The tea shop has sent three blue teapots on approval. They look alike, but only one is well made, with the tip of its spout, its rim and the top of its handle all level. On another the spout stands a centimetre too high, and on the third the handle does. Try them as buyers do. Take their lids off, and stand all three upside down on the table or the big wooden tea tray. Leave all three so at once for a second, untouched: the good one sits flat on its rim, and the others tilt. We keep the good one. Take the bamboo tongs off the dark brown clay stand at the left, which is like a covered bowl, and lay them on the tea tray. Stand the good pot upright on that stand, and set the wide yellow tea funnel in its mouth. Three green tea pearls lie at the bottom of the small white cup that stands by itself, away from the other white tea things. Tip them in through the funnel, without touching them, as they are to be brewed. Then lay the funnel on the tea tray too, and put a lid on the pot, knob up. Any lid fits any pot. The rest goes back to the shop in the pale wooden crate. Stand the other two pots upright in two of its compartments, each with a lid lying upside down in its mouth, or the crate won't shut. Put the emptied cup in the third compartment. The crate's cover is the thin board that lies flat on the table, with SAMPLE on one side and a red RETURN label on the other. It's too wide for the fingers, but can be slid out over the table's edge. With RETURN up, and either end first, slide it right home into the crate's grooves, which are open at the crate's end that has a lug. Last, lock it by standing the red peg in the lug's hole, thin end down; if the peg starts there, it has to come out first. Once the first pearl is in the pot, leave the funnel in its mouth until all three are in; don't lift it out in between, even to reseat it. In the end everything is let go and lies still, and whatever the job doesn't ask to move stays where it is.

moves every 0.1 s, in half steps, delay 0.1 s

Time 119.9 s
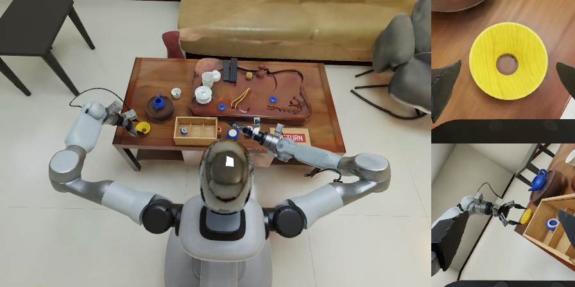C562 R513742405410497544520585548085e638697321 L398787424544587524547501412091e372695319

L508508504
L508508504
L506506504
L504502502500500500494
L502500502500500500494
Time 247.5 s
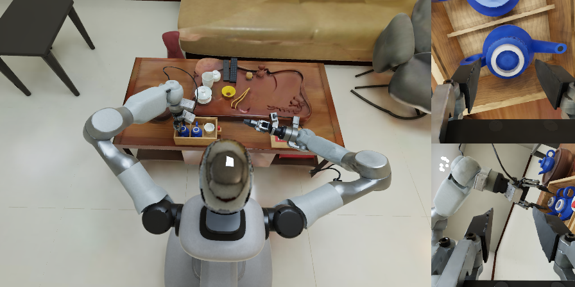C562 R533743407404492527502594534039e637694321 L456781419501600500471501404055e404671351

hold
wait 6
R520508505507494488494 L500474500
R540518508517488477494 L500450500
R551514520519488475488 L512432507502500494494
R547514518515488475488 L526430507499500488494
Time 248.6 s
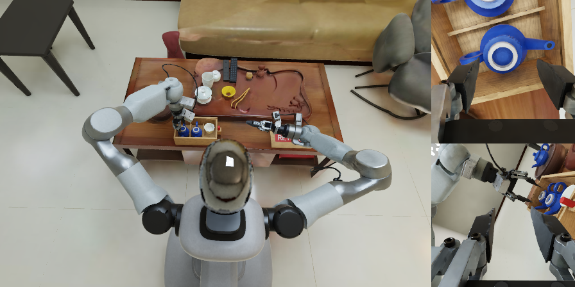C562 R538745407402500521509591541034e637693322 L456775418502600499471499404056e404669350

R535508514511492481488 L524442505499500488488
R533508514511492483488 L538458506497500486488
R535512510513490479488 L558468505495500480488e514494507
R537510514513492479489 L562472507495500480488e518494509
R537508512513490481491 L560480507495500482488
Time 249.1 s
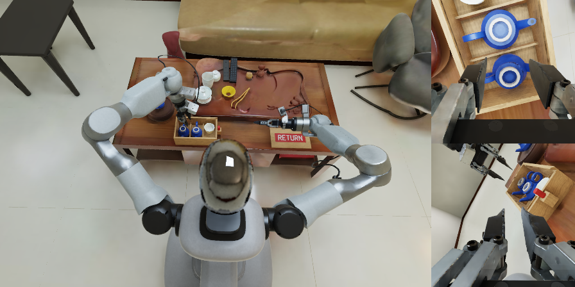C562 R547749409402517512521583552014e635690324 L467763418516599495471500404040e405667349

R537512512513490481493 L566486505495500480490
R535510514513492481495 L568492503495500482494
R535510512513490481500 L568498505495500482500
R537510512513490479500 L572504503495500480500
R535508514513492479500 L566508503495500480500
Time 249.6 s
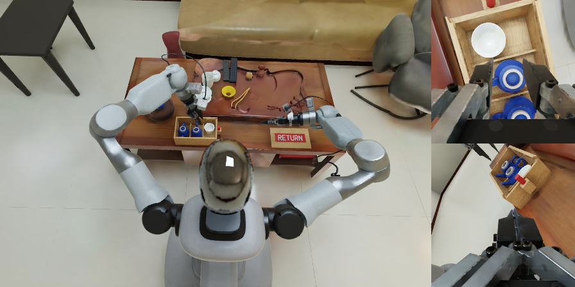C562 R556753410406532505528572563000e632686327 L484761419532594490472499404029e409670354

R537508512513490481500 L564516499495500480500
R537510512513488479500 L564526499495500480500
R535510512513490481500 L556528495495500482500
R539510514515488479500 L530514499498500490500
R549518514517486473500 L508502502
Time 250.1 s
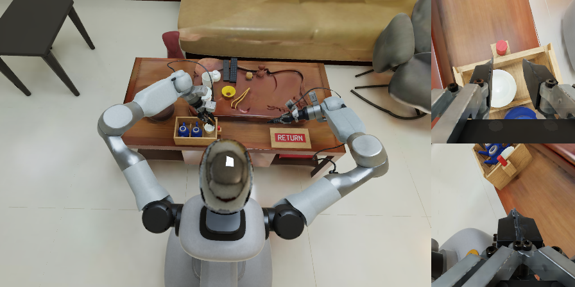C562 R565756412412548501533558574000e629683329 L499766418547587486472499404029e411677359

R551516518519486471500 L502496504
R551514516519486471500e492488502 Le506490498
R551516516519484471500e494488502 Le506490498
R547512518521484473500
R547514516521484473500
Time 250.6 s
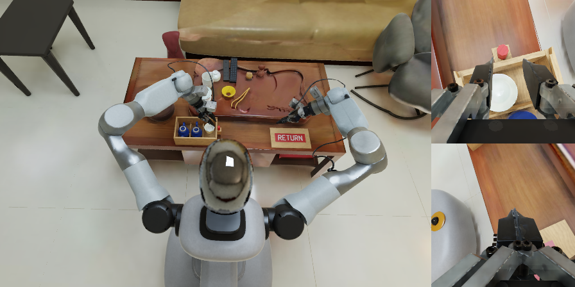C562 R579762415428570499534536587000e627679331 L500766418548587485472499404029e411677359

R547518516519486471500
R549520514519486471500
R545518512519484473500
R545522512517484473500
R543524512517484471500
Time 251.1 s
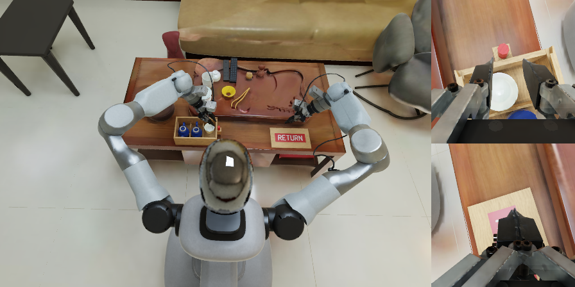C562 R592768419448585505528512595000e625675330 L500766418548587486472499404029e411677359

R541524512519484471500
R539524510519484471500
R520514503509490484500
R514514503507490488500
R522520509511488483500
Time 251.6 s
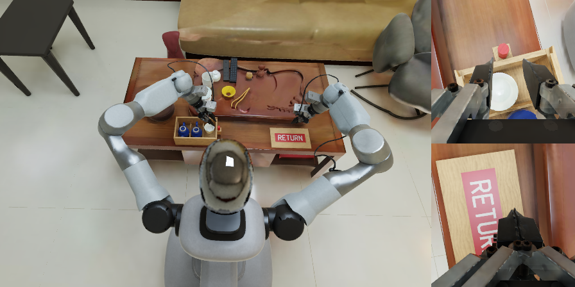C562 R602773422467594512517493598000e625671328 L500766418548587486472499404029e411677359

R520520505509490484500
R508510502506494490500
R506508504506496492500
R508512506506494492500
R508514502504494492500
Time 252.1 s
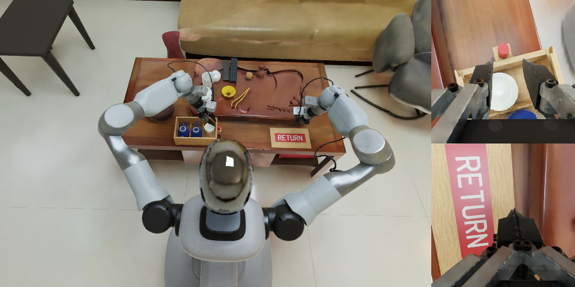C562 R607777424477596518509484598000e624670327 L500766418548587486472499404029e411677359

R504512502504496492500
R502508502504496494500
R502506502502496496500
R504506502502496494500
R506508502504498494500
